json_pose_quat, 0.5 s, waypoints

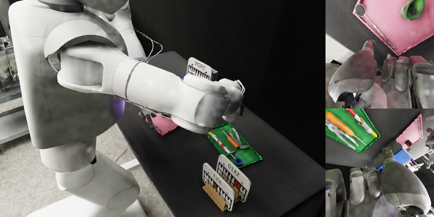R 506 -216 128, 1 18 -98, -100 2 0, 78, tips -62 -49 201, -60 -141 200, -30 -74 98, -9 -79 96, 11 -86 85. L 267 -18 33, 21 6 -98, 11 -99 -3, 63, tips -59 58 199, -57 134 200, -25 80 101, -5 81 94, 14 86 83. Camera -126 -782 819, 40 66 -63, 86 -52 0
{"right": {"position": [0.506, -0.216, 0.128], "rotation": [0.066, -0.698, 0.710, 0.061], "gripper": 0.078, "thumb": [-0.062, -0.049, 0.201], "index": [-0.060, -0.141, 0.200], "middle": [-0.030, -0.074, 0.098], "ring": [-0.009, -0.079, 0.096], "little": [0.011, -0.086, 0.085]}, "left": {"position": [0.267, -0.018, 0.033], "rotation": [0.023, -0.992, -0.054, -0.109], "gripper": 0.063, "thumb": [-0.059, 0.058, 0.199], "index": [-0.057, 0.134, 0.200], "middle": [-0.025, 0.080, 0.101], "ring": [-0.005, 0.081, 0.094], "little": [0.014, 0.086, 0.083]}}

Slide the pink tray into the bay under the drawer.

{"right": {"position": [0.506, -0.215, 0.128], "rotation": [0.065, -0.698, 0.711, 0.061], "gripper": 0.080, "index": [-0.059, -0.140, 0.200]}, "left": {"position": [0.270, -0.020, 0.020], "rotation": [0.022, -0.992, -0.053, -0.111], "gripper": 0.065, "index": [-0.057, 0.133, 0.200]}}
